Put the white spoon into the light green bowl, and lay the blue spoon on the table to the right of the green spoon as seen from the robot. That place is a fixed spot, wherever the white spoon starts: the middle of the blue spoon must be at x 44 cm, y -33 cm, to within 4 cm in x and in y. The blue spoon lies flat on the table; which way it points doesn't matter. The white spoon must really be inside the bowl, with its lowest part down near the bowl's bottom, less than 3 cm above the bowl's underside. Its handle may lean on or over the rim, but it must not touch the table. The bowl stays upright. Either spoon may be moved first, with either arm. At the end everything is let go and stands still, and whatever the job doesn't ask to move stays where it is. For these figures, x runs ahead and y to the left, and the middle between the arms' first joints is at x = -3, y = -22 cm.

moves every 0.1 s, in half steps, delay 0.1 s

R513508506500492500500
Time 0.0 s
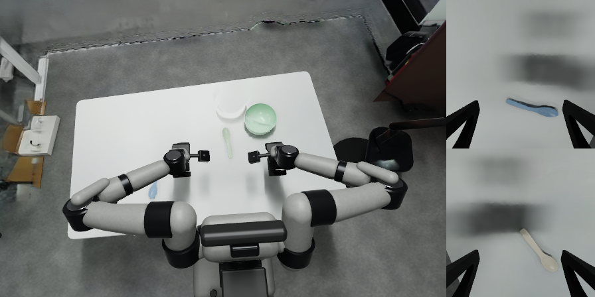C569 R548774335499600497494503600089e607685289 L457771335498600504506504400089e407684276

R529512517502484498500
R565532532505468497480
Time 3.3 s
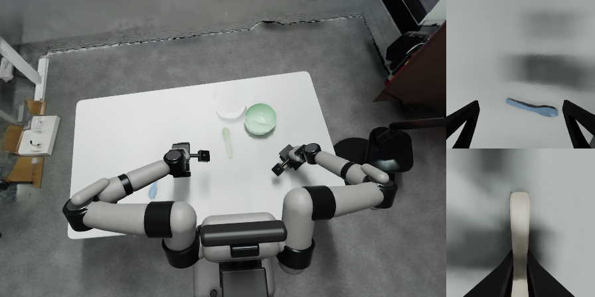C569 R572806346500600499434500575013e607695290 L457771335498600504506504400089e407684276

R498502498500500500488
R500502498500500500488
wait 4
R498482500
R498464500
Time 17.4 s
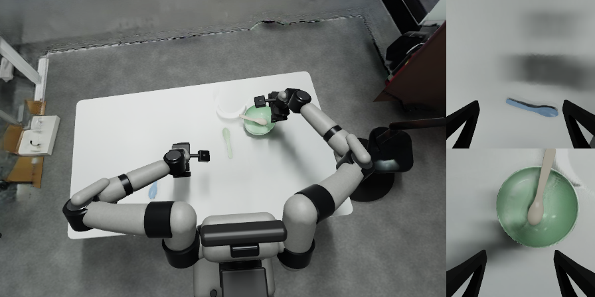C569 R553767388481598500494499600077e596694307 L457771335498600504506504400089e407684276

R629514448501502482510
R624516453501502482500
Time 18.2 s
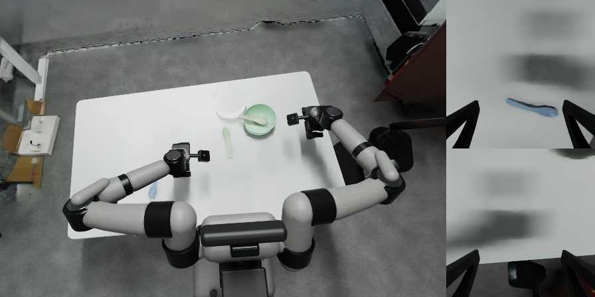C569 R588772374499600500495500600089e606685292 L457771335498600504506504400089e407684276

R502502498
hold
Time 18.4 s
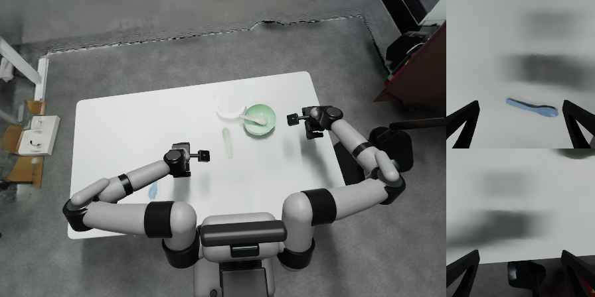C569 R588772374499600500495500600089e606685292 L457771335498600504506504400089e407684276

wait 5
L494502499500508500500
L486506498500516500500
L469512493498530502500
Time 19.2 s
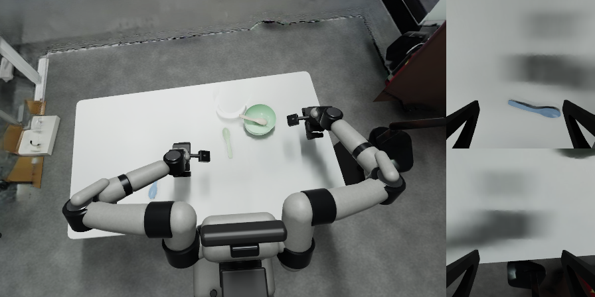C569 R588772374499600500495500600089e606685292 L457771335499600505500505400089e407683275

L457516490498540502500
L447520489498550502492e503460462
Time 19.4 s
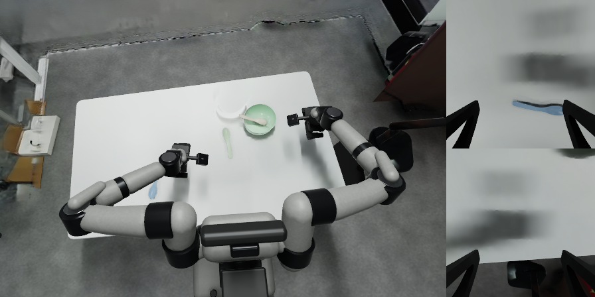C569 R588772374499600500495500600089e606685292 L454773335500600505485505401089e407680271

L441522488497554504492e504466468
L442518496500556502488
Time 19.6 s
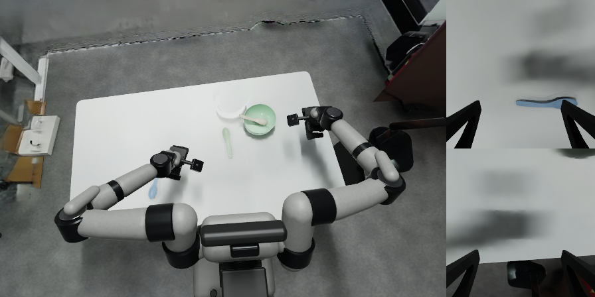C569 R588772374499600500495500600089e606685292 L449776332500600501465501406080e407677268

L445516502502558500493
L445522499502558502488
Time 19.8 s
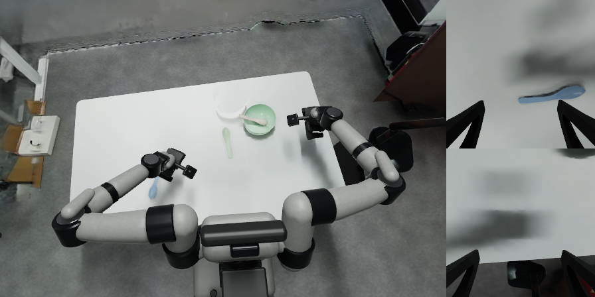C569 R588772374499600500495500600089e606685292 L444777332501600502446502416073e407676266

L448528493500556502492
L454530494498556500488
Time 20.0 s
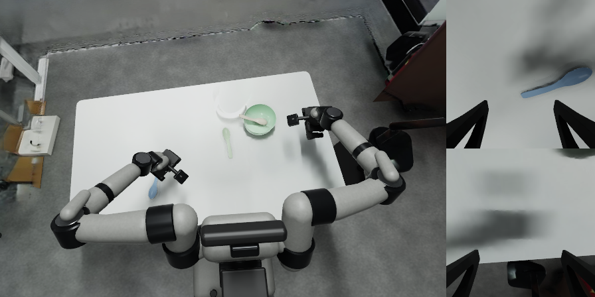C569 R588772374499600500495500600089e606685292 L439780331501600502429502429065e407676266

L454530496500556500493
L460532497500560500489
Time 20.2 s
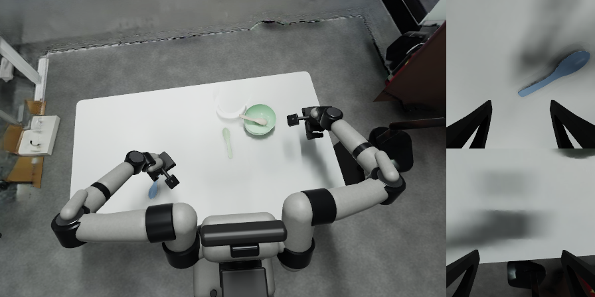C569 R588772374499600500495500600089e606685292 L433783331500600501417501445057e406677267

L465536494498560500493
L466538496498558500490
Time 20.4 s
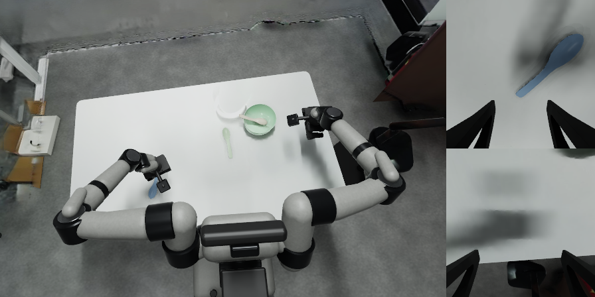C569 R588772374499600500495500600089e606685292 L429786330500600501407500464050e406679269

L470542495498558500494
L478542496498554500500
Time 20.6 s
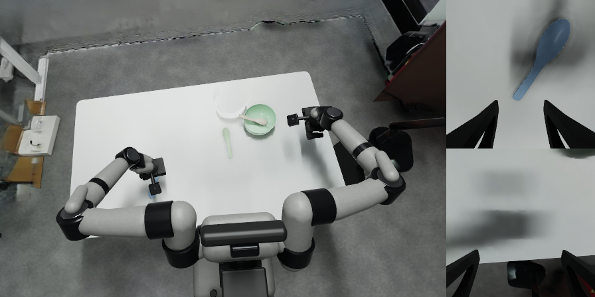C569 R588772374499600500495500600089e606685292 L425790329499600501401499485044e406682272

L485542495498550500500
L494536497498540498500
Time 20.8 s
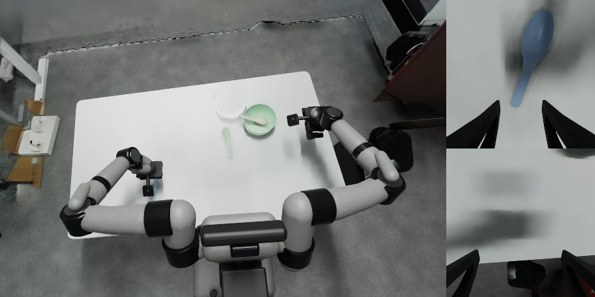C569 R588772374499600500495500600089e606685292 L423794329499600500400499503044e406685274

L498530498498532498500
L502520500500522500500
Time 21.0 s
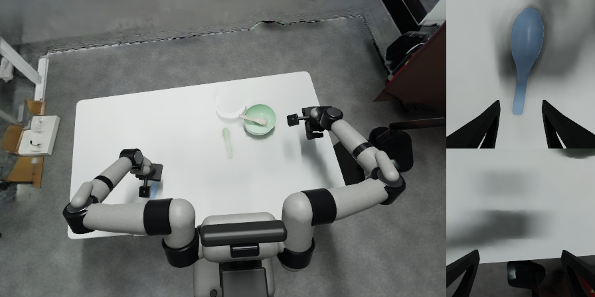C569 R588772374499600500495500600089e606685292 L422797329499600500401499512044e406687275

L502514502500514500500
L502508502500508498500
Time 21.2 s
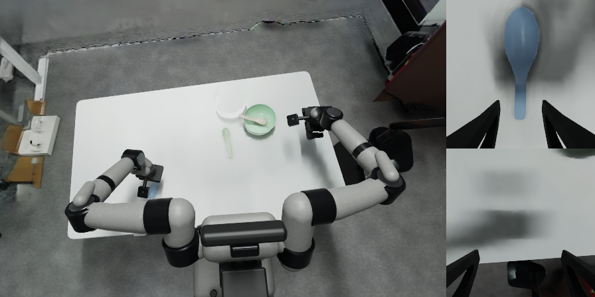C569 R588772374499600500495500600089e606685292 L422798329499600501402499520044e406689276

L502504500
hold
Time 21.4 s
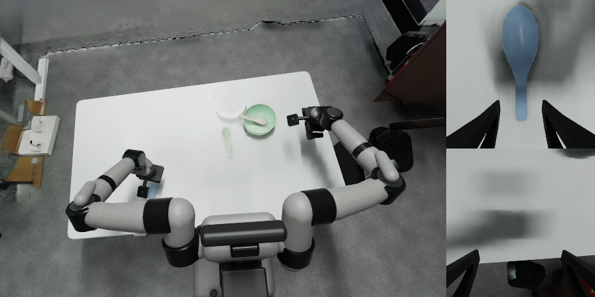C569 R588772374499600500495500600089e606685292 L422799329500600500402500521044e406689276

hold
hold
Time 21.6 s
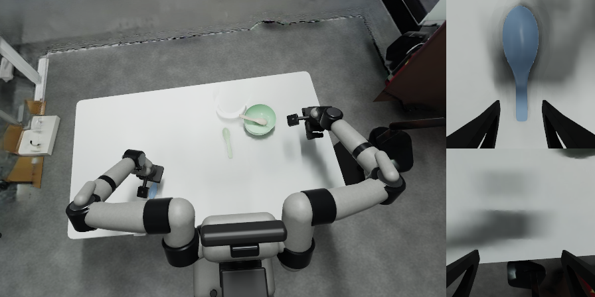C569 R588772374499600500495500600089e606685292 L422799329500600500402500521044e406689276

L500504500
L500508498
L499512496498498500500
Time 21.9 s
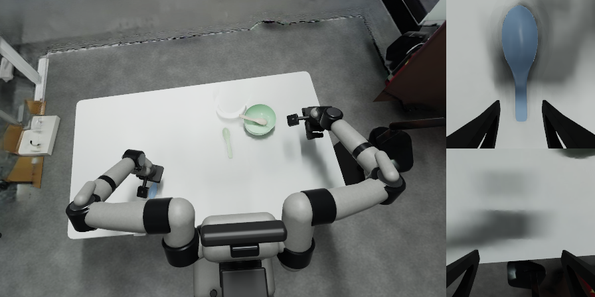C569 R588772374499600500495500600089e606685292 L422799329500600500402500521044e406689276

L501514496
L500510498
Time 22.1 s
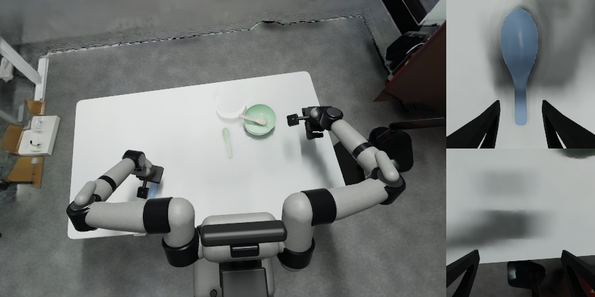C569 R588772374499600500495500600089e606685292 L422801328500600499402500521044e406690277

L502510498
L500512500
